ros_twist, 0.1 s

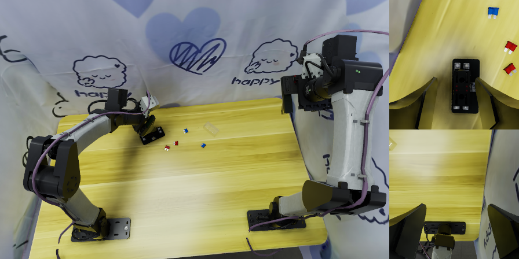R 278 -350 298, 46 0 -89, 3 -100 1, 87. L 387 137 68, 34 -67 -66, -90 -44 -2, 53. Camera -82 -22 870, 47 -2 -88, -5 -100 -1

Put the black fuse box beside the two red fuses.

right_twist: {linear: {x: 0.000, y: 0.000, z: 0.000}, angular: {x: 0.00, y: 0.00, z: 0.00}}
right_gripper: {position: 0.087}
left_twist: {linear: {x: 0.000, y: -0.003, z: 0.005}, angular: {x: 0.01, y: 0.02, z: 0.01}}
left_gripper: {position: 0.052}
